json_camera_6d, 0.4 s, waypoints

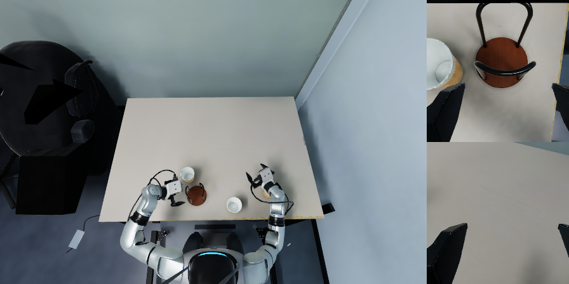R 204 136 971, -45 -58 67, 87 -46 18, 82. L -146 239 914, 63 23 74, 23 86 -46, 82. Camera 1053, -1 -46 -89
{"right": {"position": [0.204, 0.136, 0.971], "rotation": [-0.210, -0.665, -0.717, 0.868, -0.465, 0.177], "gripper": 0.082}, "left": {"position": [-0.146, 0.239, 0.914], "rotation": [0.744, -0.458, -0.486, 0.229, 0.859, -0.459], "gripper": 0.082}}

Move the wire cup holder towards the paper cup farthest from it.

{"right": {"position": [0.224, 0.163, 0.958], "rotation": [-0.286, -0.731, -0.619, 0.850, -0.492, 0.188], "gripper": 0.082}, "left": {"position": [-0.146, 0.239, 0.914], "rotation": [0.746, -0.454, -0.488, 0.225, 0.860, -0.457], "gripper": 0.082}}
